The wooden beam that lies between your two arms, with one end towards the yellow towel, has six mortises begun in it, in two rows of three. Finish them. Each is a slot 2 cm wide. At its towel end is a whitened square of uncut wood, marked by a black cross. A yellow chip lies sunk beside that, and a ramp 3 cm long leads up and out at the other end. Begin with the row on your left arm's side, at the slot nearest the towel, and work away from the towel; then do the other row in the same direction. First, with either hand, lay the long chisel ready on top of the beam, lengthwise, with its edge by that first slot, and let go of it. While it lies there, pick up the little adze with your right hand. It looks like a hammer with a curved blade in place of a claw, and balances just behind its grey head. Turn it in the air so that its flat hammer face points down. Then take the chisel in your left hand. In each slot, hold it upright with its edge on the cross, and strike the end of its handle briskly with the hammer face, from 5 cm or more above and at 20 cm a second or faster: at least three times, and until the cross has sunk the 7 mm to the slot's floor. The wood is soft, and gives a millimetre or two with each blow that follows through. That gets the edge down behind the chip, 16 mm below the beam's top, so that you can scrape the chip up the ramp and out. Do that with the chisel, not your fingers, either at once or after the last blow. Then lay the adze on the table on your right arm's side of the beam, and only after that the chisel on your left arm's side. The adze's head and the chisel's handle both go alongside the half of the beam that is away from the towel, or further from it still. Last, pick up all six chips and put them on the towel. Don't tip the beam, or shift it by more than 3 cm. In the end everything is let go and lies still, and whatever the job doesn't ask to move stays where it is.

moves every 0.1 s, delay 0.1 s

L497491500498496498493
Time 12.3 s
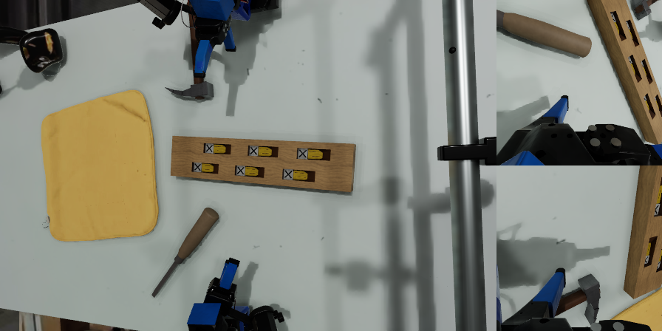C568 R427654299490590457510543590114 L424663206492580560452549428114

L494481500497492496494
L490483502498486495484
L488492502496483493488
L487497501495482493481
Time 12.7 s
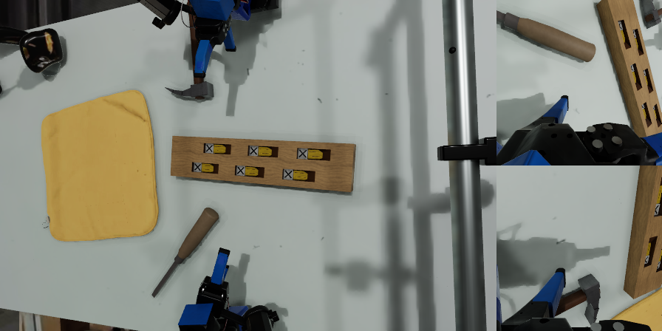C568 R427654299490590457510543590114 L422659205489586550467544417098

L487497501496482493487
L488497501495482493481
L487497502496483493487
L487498501496483494484
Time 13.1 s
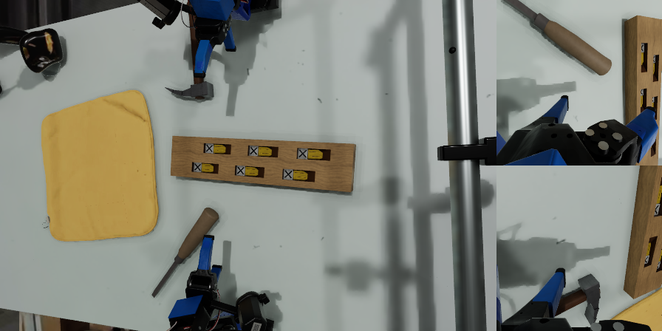C568 R427654299490590457510543590114 L417659206487591538493538408076

L487499501496482494490
L487499501496482494487
L486499502496482494492
L486500501495482494490
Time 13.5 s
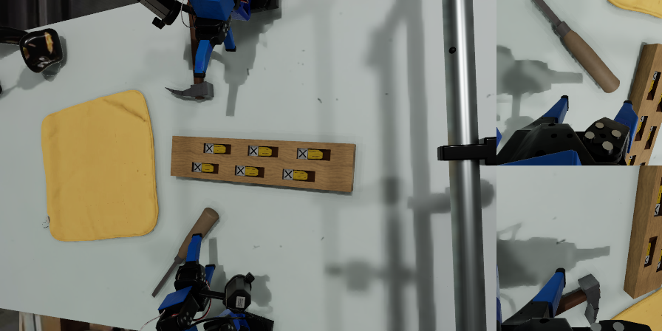C568 R427654299490590457510543590114 L412659206488596527519529406061

L486500501496482494494
L487501501496481494494
L487501501495482494500
L486502501495482494500
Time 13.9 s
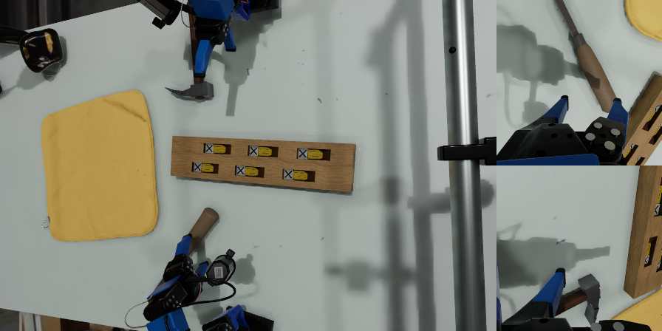C568 R427654299490590457510543590114 L407660207491598516544519412053

L486503501495482494500
L488503500495484494500
L489502499495486495500
L491501499496488496500
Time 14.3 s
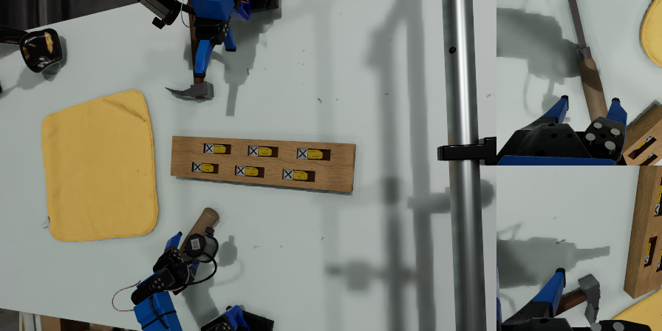C568 R427654299490590457510543590114 L403662207496600507563507423053

L494499500499493498500
L495500499499493499500
L493501499497491497500
L492501499496490497500
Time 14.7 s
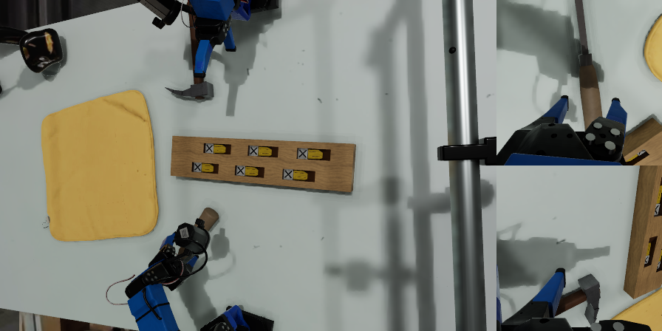C568 R427654299490590457510543590114 L400663207499600502571502429053

L492500500497489497500
L495500499498493498500
L498499499
L499499499
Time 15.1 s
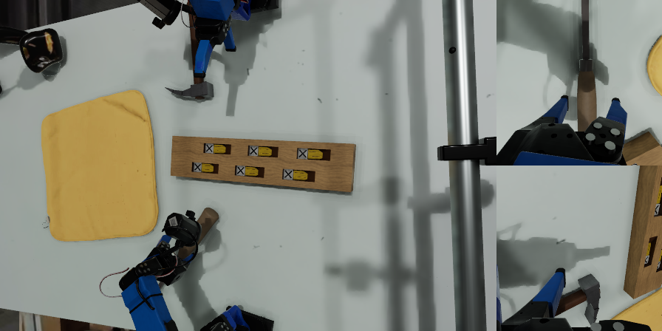C568 R427654299490590457510543590114 L399663208502600499576498435053

L499499499
L499499499
L499499499
hold
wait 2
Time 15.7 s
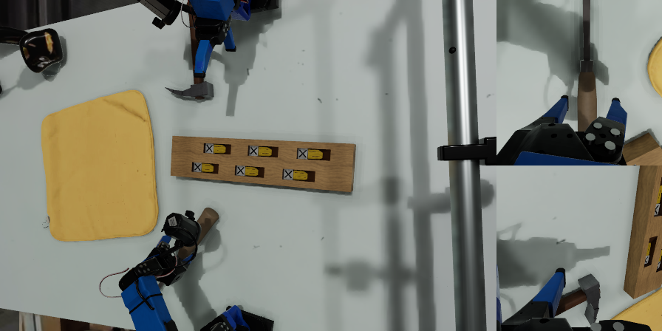C568 R427654299490590457510543590114 L399663207502600499577498436053

hold
L498508500501499501500
L497516500
L498513500
L499511500
L500512500
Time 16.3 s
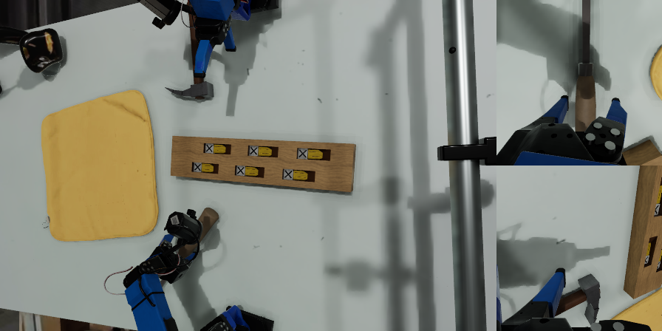C568 R427654299490590457510543590114 L398668208501600500578500437053

L501509499
L500508500
L500509500
L500509500
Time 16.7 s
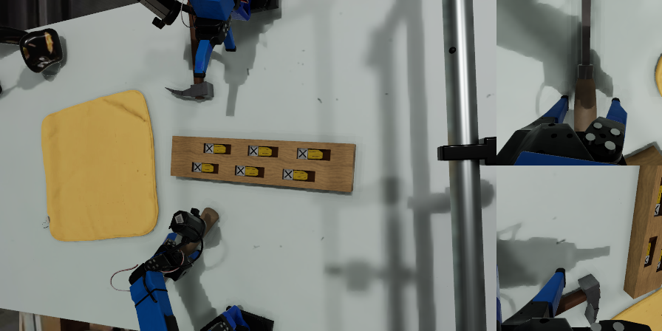C568 R427654299490590457510543590114 L398671207501600500578499437053

L500506500
L498504501500499500482
L495502504500499500482
L494501505500499500488
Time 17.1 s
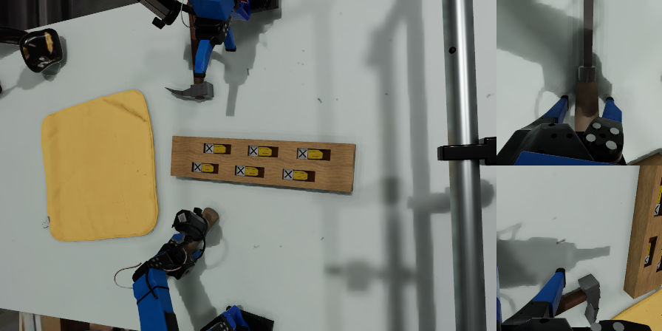C568 R427654299490590457510543590114 L397673208502600499578498437038

L496500503
L499501501500500500464
L500501500500500500465
L500501500500500500472
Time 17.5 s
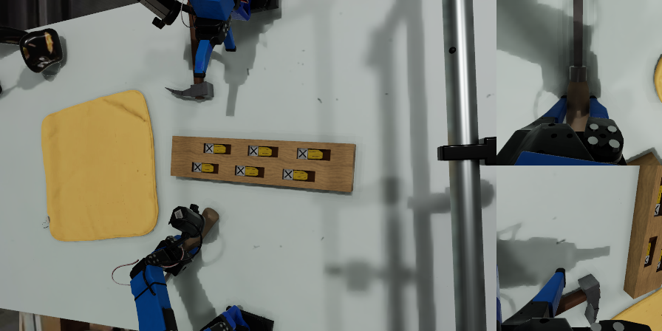C568 R427654299490590457510543590114 L396673209501600500578499438028

L500501500500500500472
L500501500500500500472
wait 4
L502487501500501500490
L503473502500502500490
L508471512503509503490
L513474522508515506490
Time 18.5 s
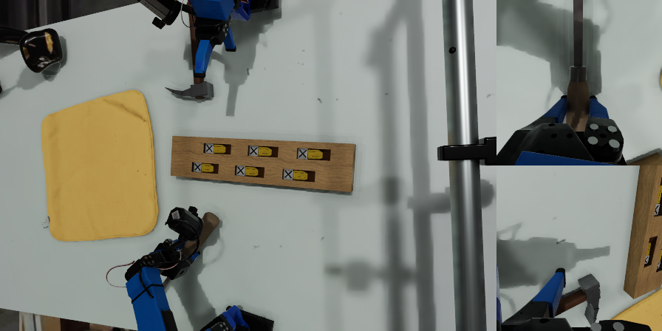C568 R427654299490590457510543590114 L398667209503600498577497436028

L521482522506519504490
L521485522506519504490
L522486524507519504490
L523486524507519503490
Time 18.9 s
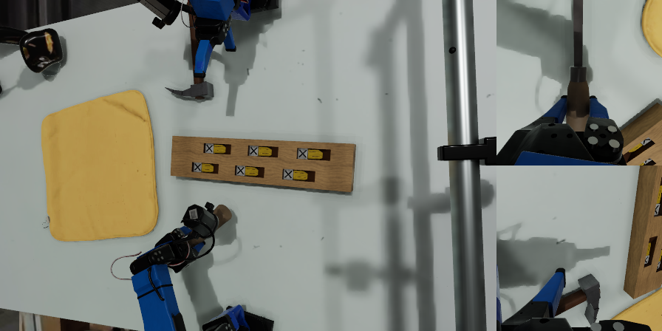C568 R427654299490590457510543590114 L406663216501600501561501421028

L523487524507519503490
L524489524507519503490
L525491524507519502490
L526491524507518502490
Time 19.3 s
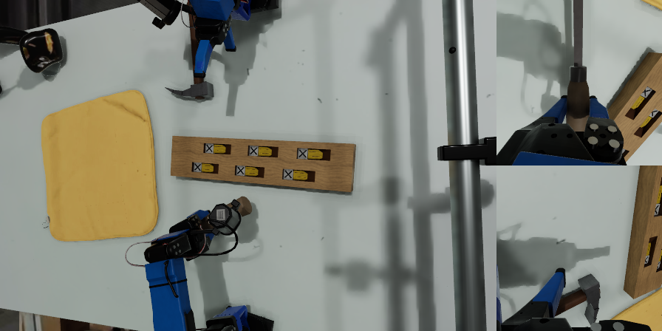C568 R427654299490590457510543590114 L417660226499600509537509407028

L526492524507517501490
L526493524507516501490
L527494524508515501490
L527494524508515501490
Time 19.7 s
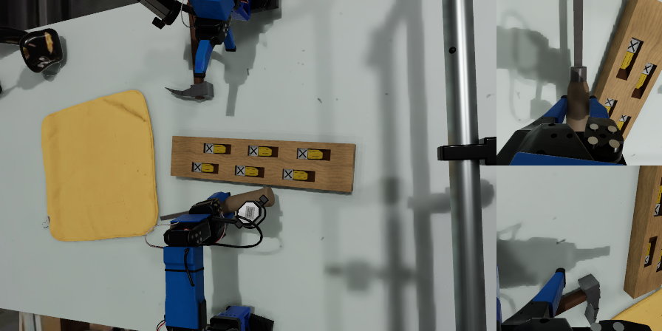C568 R427654299490590457510543590114 L426660233501599514520513403028

L525495523508514501490
L521494520508511500490
L518494516506509500490
L511493510505506500490
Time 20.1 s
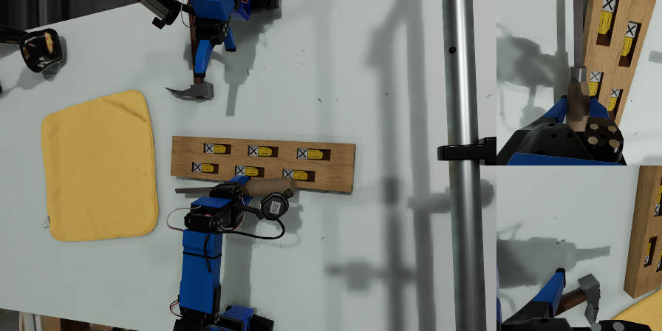C568 R427654299490590457510543590114 L434661241503598519505519402028

L510493508505505500490
L511493509505506500490
L512492509505506500490
L510492508505505500490
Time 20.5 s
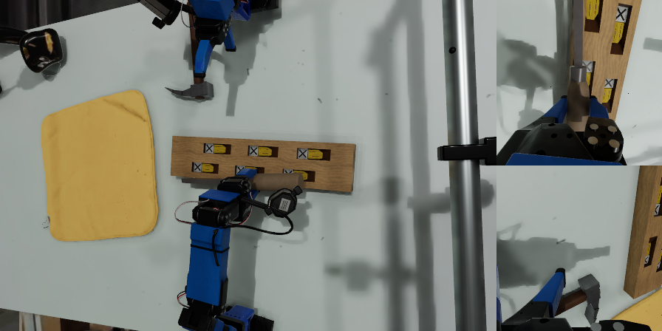C568 R427654299490590457510543590114 L438661244504598521500521402028

L509492508505505500490
L510492507505505500490
L510492507505505500490
L509492507505504500490
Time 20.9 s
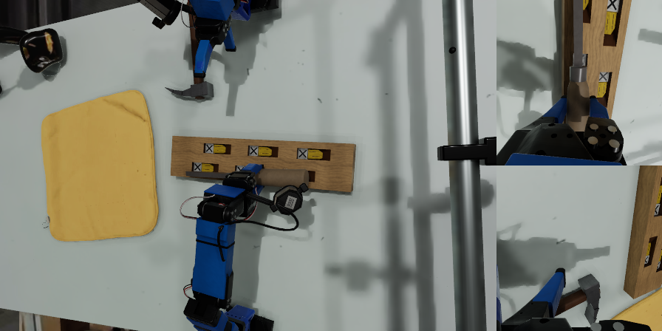C568 R427654299490590457510543590114 L440661246505598522498522402028

L507492505505504500490
L504491503504503500490
L504492502504503500490
L504491502504503500490
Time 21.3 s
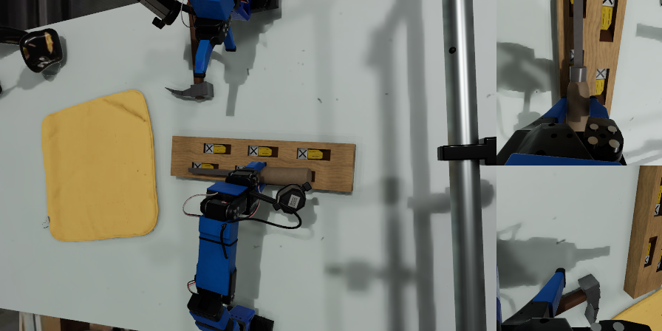C568 R427654299490590457510543590114 L441662246505598522496522402028

L504492501503503500490
L504490503505502500490
L503491503504501499490
L502495502
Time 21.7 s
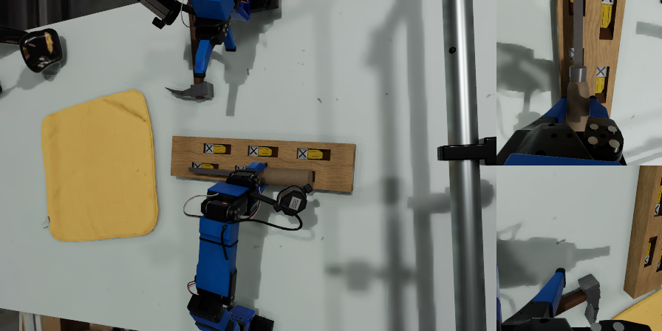C568 R427654299490590457510543590114 L442660247505597524495524403028

hold
hold
hold
hold
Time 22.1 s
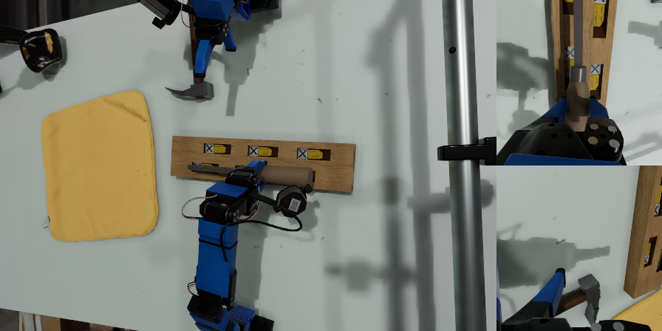C568 R427654299490590457510543590114 L442659247506596526495526404028

R495501502502508498487 L495508499497499501490
R490502505504515497487 L490516499494498501490
R488503506505518496477 L492516499496499501490
R487501505504519496484 L494512500
R487501505504519496478 L496505501500499500514
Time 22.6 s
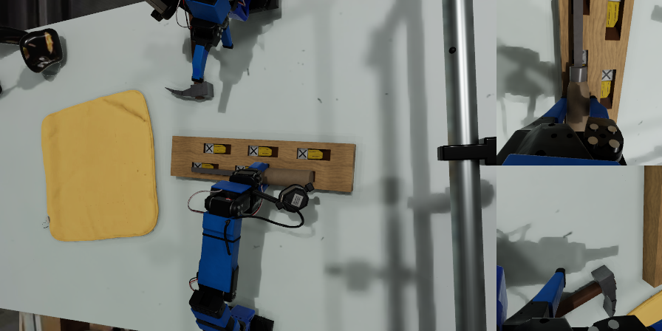C568 R423656301487593466529536589092 L441665246504598519494519402028

R488501505504519496485 L496502501499499500508
R488502505504519496479 L496502497499499500522
R488502505503519496486 L496506490497499500516
R488502506503519496483 L496506493497499500510
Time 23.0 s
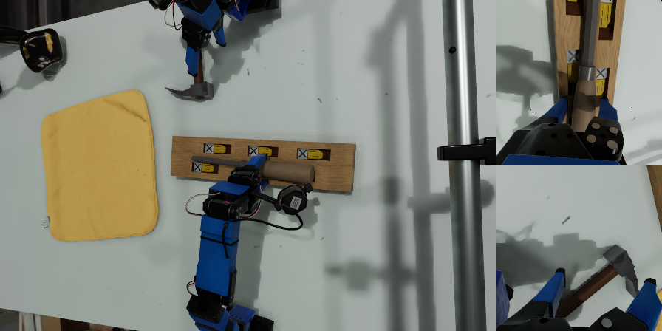C568 R418657304486596476556528578064 L441663246505597523494524403049

R487503506504519495489 L496507496497499500500
R487504505504519495487 L496496497499499500500
R488504506503518495492 L497485498500499500500
R487504506503518495492 L497479498501499500500
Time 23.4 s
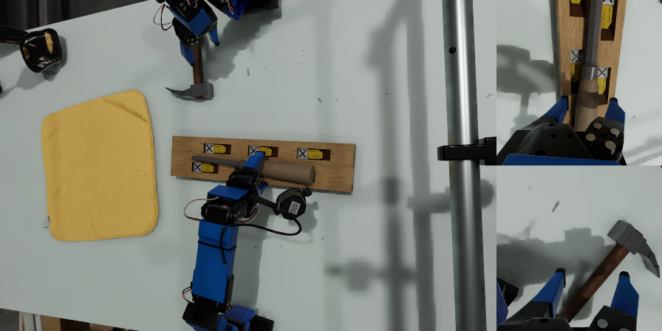C568 R414658306487598484574520564049 L441661246505597525494525403051

R487505506503519495495 L496479499501499500500
R492503504502511497500 L497490499
R492503504502511497500 L497504499
R488505504502516496500 L496510497495498501500
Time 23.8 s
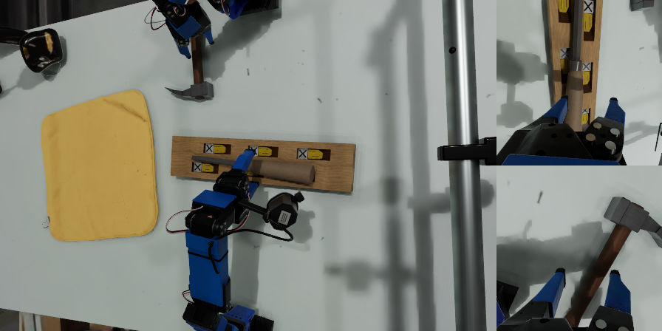C568 R409660308491599491588513546043 L441651246506595531494531405051

R487506505503517495500 L496508497496499501500
R489506505503514495500 L497507498497499501500
R491505504502512497500 L496506498497499500500
R495502502501507499500 L497504499
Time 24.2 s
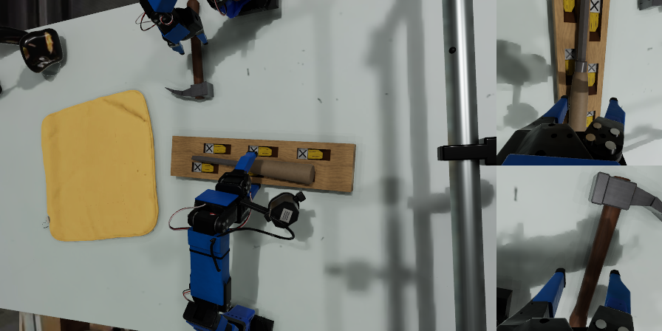C568 R405663310496600496596505527043 L440653245505596527494527404051

R495501502501505499500 L498502500
R493503503501507498500
R492503503501508498500
R493503503501509498500
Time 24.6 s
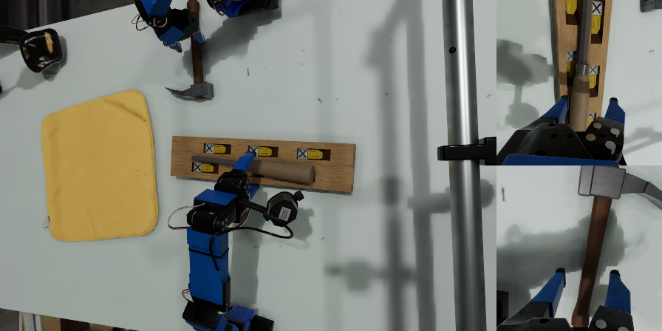C568 R403663311498600498598502520043 L440653245505596527495527404051

R493503502501508498500
R496501501500505499500
R498500500
hold
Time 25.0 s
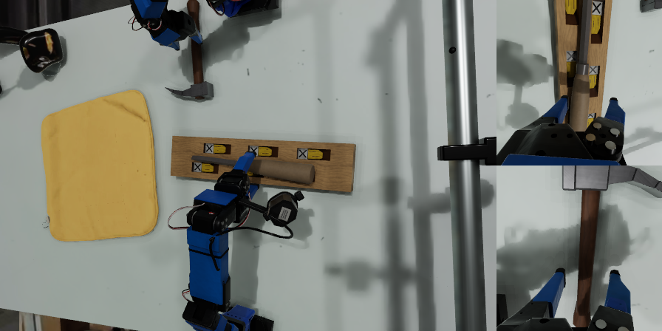C568 R402664312501600499599499513043 L440653245505596527495527404051

hold
hold
R498510501
R498518501
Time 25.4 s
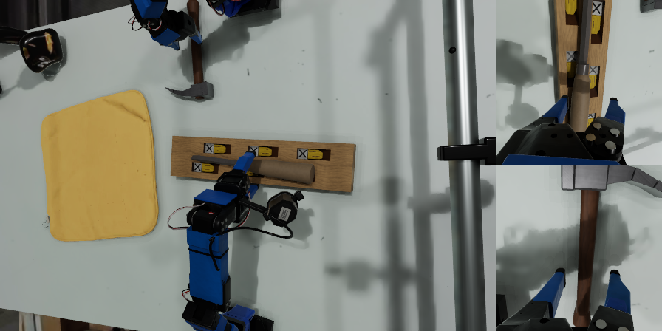C568 R400665311497600498599503512043 L440653245505596527495527404051

R502514502
R504512502
R502514502
R503510502
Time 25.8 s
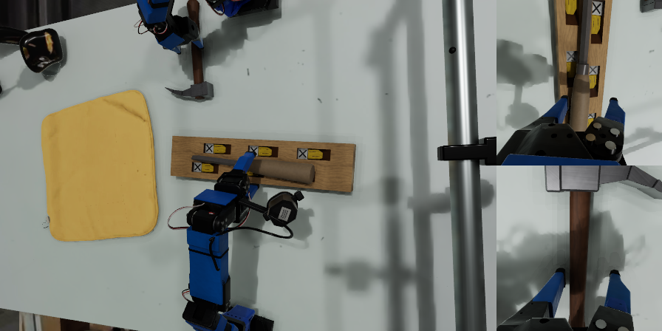C568 R400671312497600498599503511043 L440653245505596527495527404051

R503508502
R502509501
R503509502
R503506502
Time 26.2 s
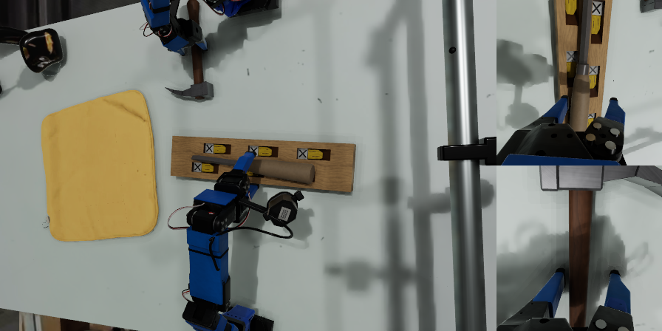C568 R400674312498600498599503511043 L440653245505596527495527404051

R500503501501501498479
R497502501501501499479
R496502501501502498487
R498502501
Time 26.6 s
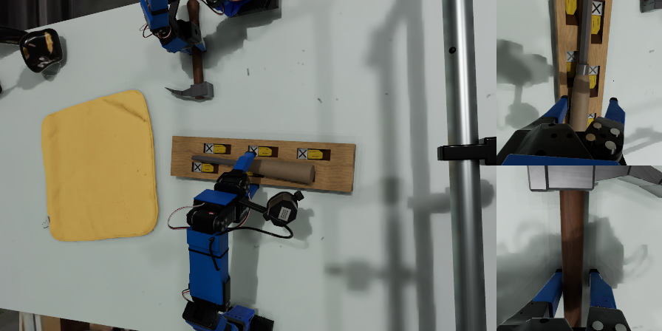C568 R398674311497600497600504509023 L440653245505596527495527404051

R501503502501500498476
R502503502501500498477
R503502502501500498484
R503502502501500498484
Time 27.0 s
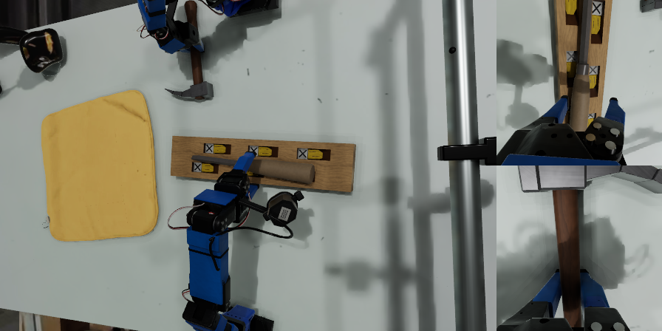C568 R397674311497600498600503509016 L440653245505596527495527404051

R503502501501500498484
R503502501
R503502502
R502501501
R502501501
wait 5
R500479499499498502490
R500458497498496505490
R493452489493493514490
R488453482489490521490
R490458481489488522490
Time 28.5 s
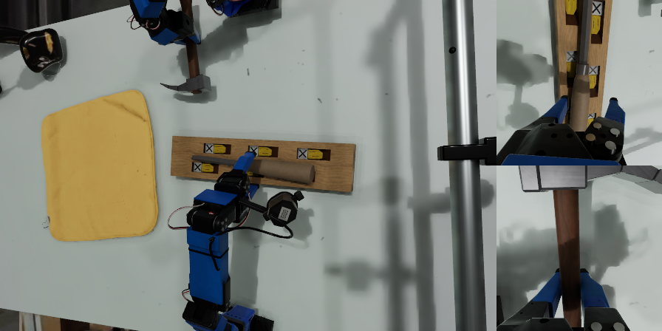C568 R400661311494600496599506514016 L440653245505596527495527404051

R491461482488488522490
R492461482488489522490
R493460482488489521490
R494460483488489521490
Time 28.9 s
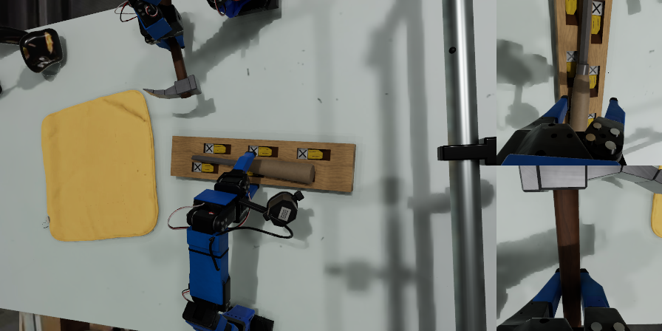C568 R398649305475595483592529527016 L440653245505596527495527404051

R495459483487489521490
R495458483486490521490
R496457483486490521490
R497456484486490521490
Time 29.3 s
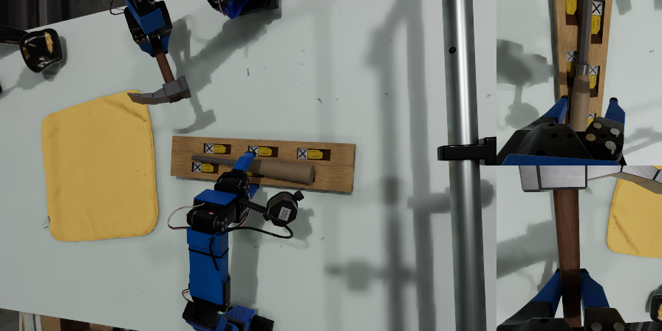C568 R396636299459585467579551534016 L440653245505596527495527404051

R498455484485491522490
R499455484484491522490
R500454485484491522490
R500453486484492521490
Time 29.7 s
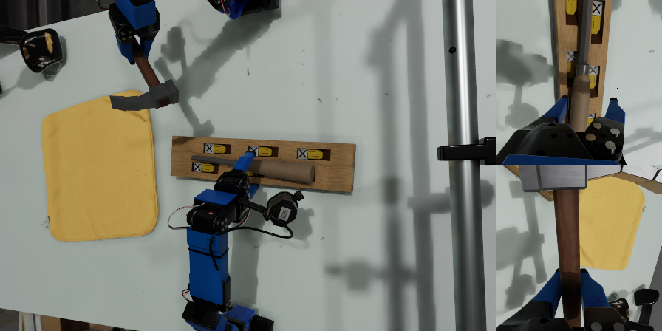C568 R394624293447569451561571534016 L440653245505596527495527404051

R501451486483492521490
R502452486484492521490
R502454487484493520490
R503452487483493520490
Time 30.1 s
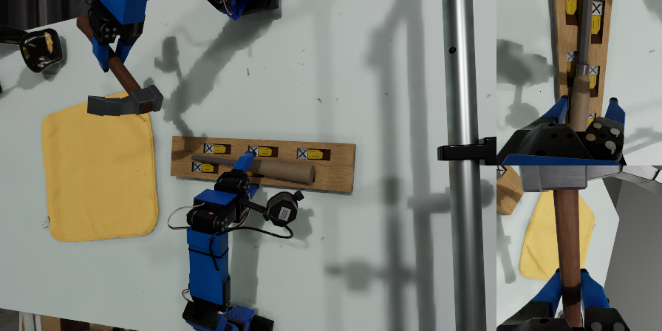C568 R393609286438546436540588526016 L440653245505596527495527404051

R504452488483493520490
R504452489483494520490
R505451490483495520490
R506450490482495520490
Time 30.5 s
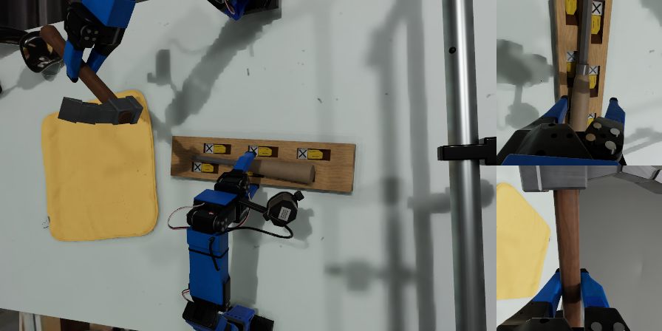C568 R391595280436521426517598513016 L440653245505596527495527404051

R506450491482495520490
R507465498487497513490
R508479505492498507490
R508484506494499505490
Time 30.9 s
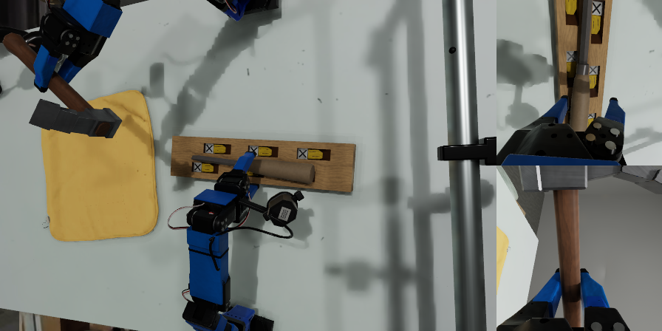C568 R391586276437505422503600503016 L440653245505596527495527404051

R508484506494499505490
R508483506494499505490
R508483507493499505490
R507487506495499504490
R504492504497500503490
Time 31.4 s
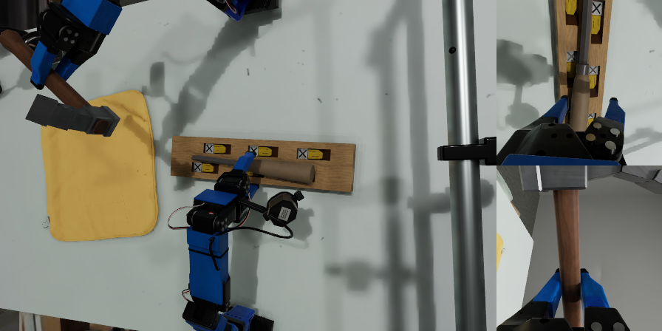C568 R392583277437500422500600500016 L440653245505596527495527404051

R502495502
R502497501
R501498501
hold
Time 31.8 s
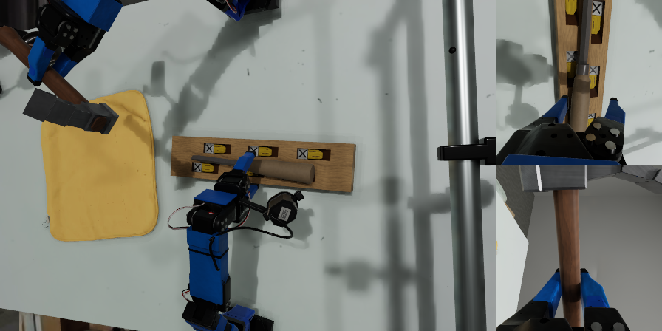C568 R393582277438498422499600499016 L440653245505596527495527404051

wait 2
L506509504500504501500
L510517508501507501500
L509513506501506501500
L507510502501504500500
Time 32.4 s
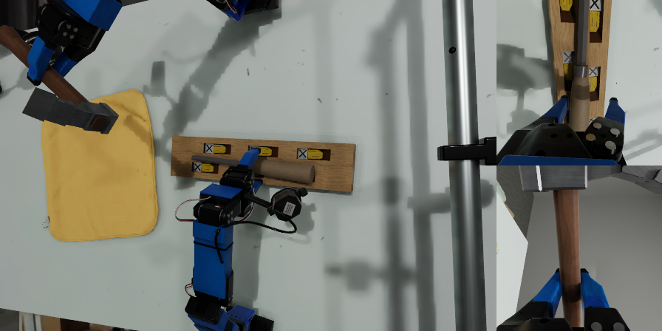C568 R393582277438498422499600499016 L441658247505596527490527404051

L506513502
L505509500
L505506500
L504507500
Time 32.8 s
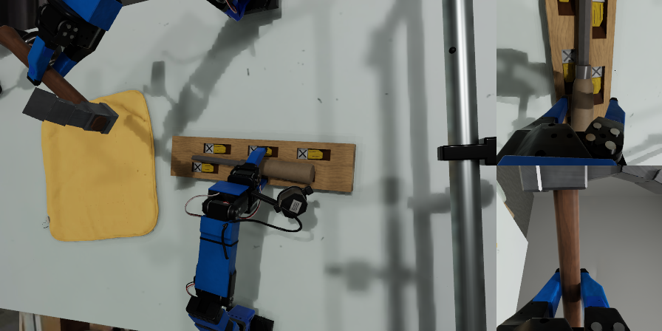C568 R393582277438498422499600499016 L441663248505596526489526404051

L504506500
L504504501
L504500504502502500484
L504499506501502500484
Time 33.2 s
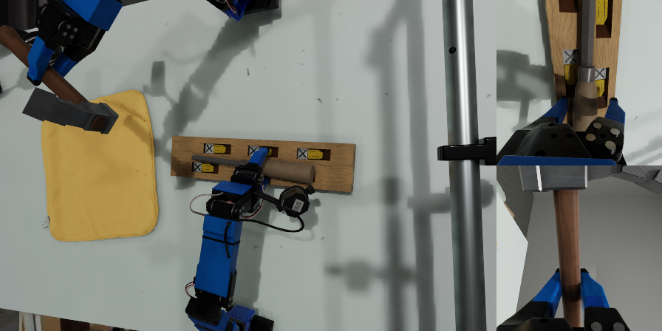C568 R393582277438498422499600499016 L441665248505596526489527404048

L504499507501501500489
L504499504
L503499501500501500464
L503499500500501500465
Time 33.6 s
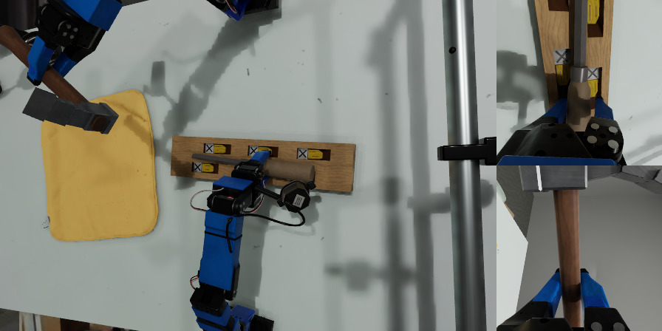C568 R393582277438498422499600499016 L442665250506596528489528405029

L503499500500501500472
L503499500500501500472
L503499500500501500472
L503499500
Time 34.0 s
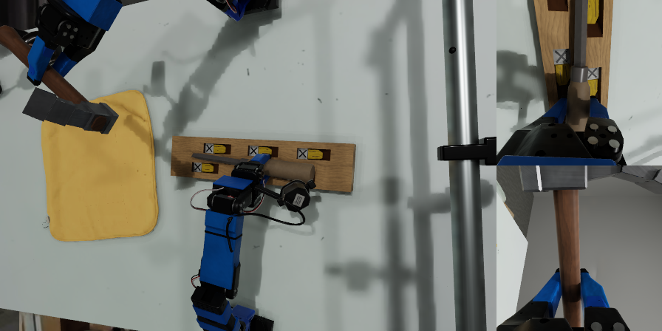C568 R393582277438498422499600499016 L442665250506596527489528405029

L502499500
L502499500
hold
hold
L500479501506500499490
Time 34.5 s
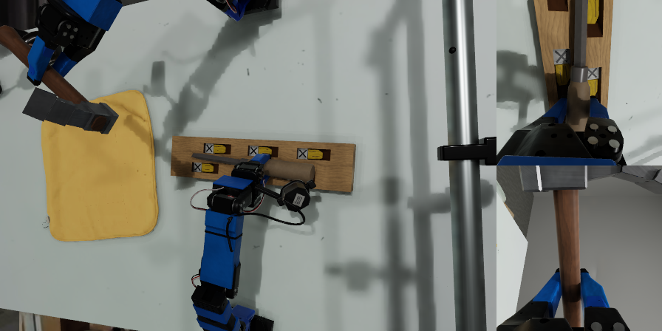C568 R393582277438498422499600499016 L442665250506596527489528405029

L500459501511498498490
L494460502515492495490
L487470504516485493490
L484485501510483492490
